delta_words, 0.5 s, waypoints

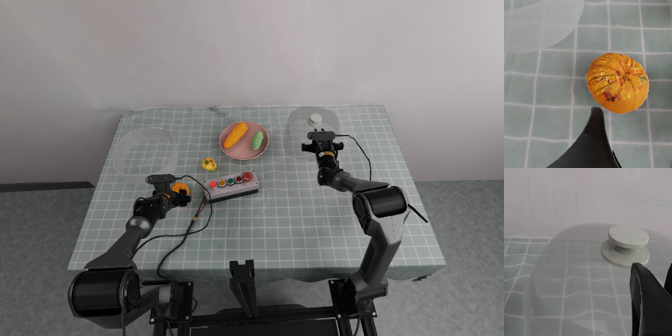R 225 740 621, 0 15 99, 100 -1 0, 17. L -280 797 406, -2 79 61, 100 0 3, 55. Camera 884, -2 84 54, 100 2 0

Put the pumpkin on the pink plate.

R right 0 open 1 L left 6 down 58 away 44 tipaway 1 ccw 1 open 35
